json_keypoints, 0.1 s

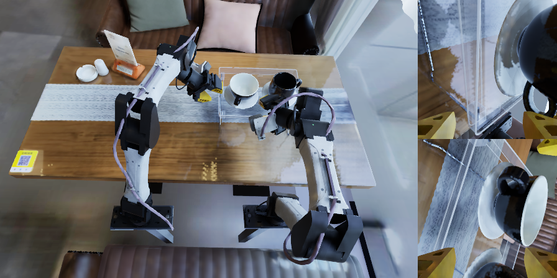R 301 -181 222, 68 44 -59, 52 28 81, 50. L 397 -21 187, -4 -71 -70, 1 -70 71, 49. Camera -152 22 873, 47 -3 -88, -1 -100 2
{"right": {"points": [219.8, -233.7, 292.9, 282.8, -190.8, 193.9, 319.1, -171.1, 250.0]}, "left": {"points": [401.2, 64.9, 270.8, 396.9, -45.0, 211.6, 396.2, 3.6, 162.1]}}

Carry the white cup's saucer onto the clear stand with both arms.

{"right": {"points": [218.1, -238.2, 301.9, 281.5, -197.2, 202.2, 319.4, -178.8, 258.7]}, "left": {"points": [390.7, 81.6, 309.3, 393.8, -32.0, 257.4, 391.3, 13.3, 204.7]}}
